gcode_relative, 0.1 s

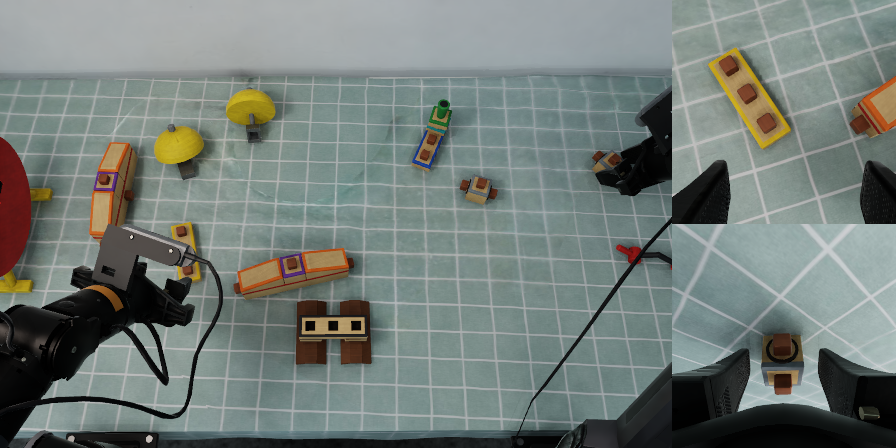R 456 -446 29, 37 33 -87, -63 77 2, 55. L 224 219 149, 54 -19 -82, -34 -94 0, 55. Camera -7 -3 852, 40 0 -92, 1 -100 0

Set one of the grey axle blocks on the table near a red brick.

T1 G91 G1 X0.6 Y0.8 Z-1.8 A0.0 B0.0 C0.0 S55.4
T2 G91 G1 X0.0 Y0.0 Z0.0 A0.0 B0.0 C0.0 S55.5
